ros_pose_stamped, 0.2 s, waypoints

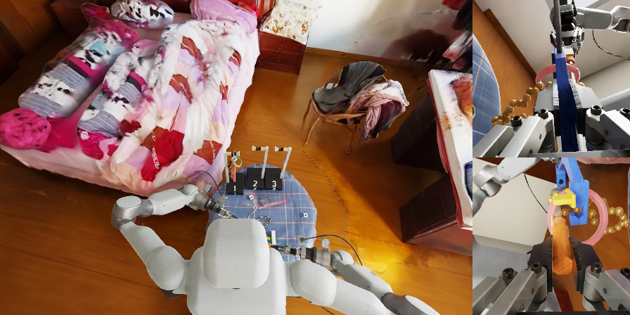R 163 -159 260, 19 97 -14, 26 -19 -95, 17. L 281 -4 248, -50 -86 -5, -34 15 93, 10. Camera -100 -13 1442, 53 2 -84, 2 -100 -1
right_pose: {position: {x: 0.1630, y: -0.1589, z: 0.2597}, orientation: {x: -0.755, y: -0.039, z: -0.159, w: 0.635}}
right_gripper: {position: 0.0173}
left_pose: {position: {x: 0.2814, y: -0.0040, z: 0.2482}, orientation: {x: 0.650, y: -0.317, z: -0.049, w: 0.689}}
left_gripper: {position: 0.0100}

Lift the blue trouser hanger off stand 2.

right_pose: {position: {x: 0.1628, y: -0.1590, z: 0.2597}, orientation: {x: -0.755, y: -0.039, z: -0.158, w: 0.635}}
right_gripper: {position: 0.0000}
left_pose: {position: {x: 0.2784, y: 0.0010, z: 0.2518}, orientation: {x: 0.660, y: -0.315, z: -0.050, w: 0.680}}
left_gripper: {position: 0.0000}
